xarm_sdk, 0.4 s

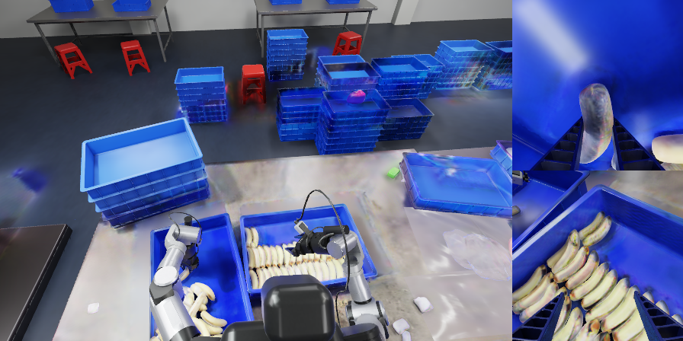R 473 -120 173, 47 60 -65, 72 -69 -11, 80. L 448 377 17, -9 11 -99, -45 -89 -6, 32. Camera -111 71 1253, 70 -4 -71, -7 -100 -1
right.set_servo_cartesian([473.0, -120.0, 173.2, -170.0, -48.9, 38.7])
right.set_gripper_position(654)
left.set_servo_cartesian([448.1, 377.1, 17.2, -176.7, 7.7, -26.6])
left.set_gripper_position(262)

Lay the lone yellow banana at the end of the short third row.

right.set_servo_cartesian([473.0, -120.0, 173.3, -170.0, -48.8, 38.8])
right.set_gripper_position(652)
left.set_servo_cartesian([448.1, 377.9, 39.3, -176.6, 7.8, -26.4])
left.set_gripper_position(114)
